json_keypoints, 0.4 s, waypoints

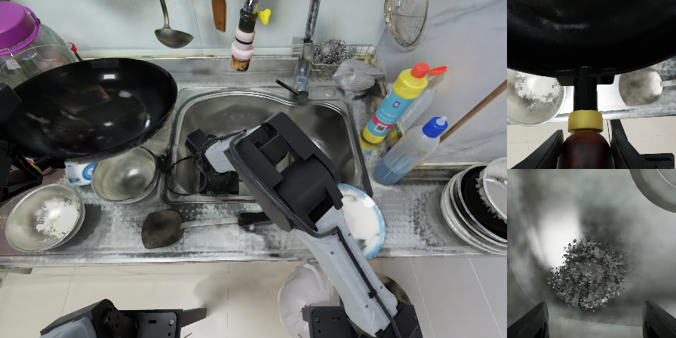R 352 80 69, 10 11 -99, 2 -99 -11, 62. L 203 292 463, 33 3 -94, -7 -100 -5, 31. Camera 54 -16 754, 47 -1 -88, -2 -100 0
{"right": {"points": [340.0, 66.4, 187.9, 351.8, 120.9, 74.0, 353.2, 39.5, 64.7]}, "left": {"points": [162.9, 288.5, 575.9, 200.9, 266.0, 461.4, 204.4, 317.3, 464.0]}}

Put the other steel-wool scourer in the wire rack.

{"right": {"points": [344.5, 78.0, 138.5, 355.4, 132.2, 24.4, 356.8, 50.8, 15.2]}, "left": {"points": [162.8, 288.6, 575.8, 201.9, 281.9, 462.1, 203.2, 301.8, 463.2]}}
